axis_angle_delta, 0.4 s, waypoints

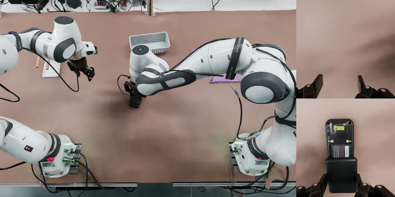R 272 98 88, -23 11 -97, -35 -94 -2, 56. L 357 378 168, -21 8 -97, -37 -93 0, 66. Camera -98 28 1036, 35 0 -94, -1 -100 0

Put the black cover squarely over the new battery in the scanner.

right position: 1.2 0.1 -2.5; rotation: -0.70 -0.69 -0.18 2.7; gripper: 1.6
left position: 0.1 0.0 -0.1; rotation: 0.88 0.47 -0.10 0.1; gripper: 6.6
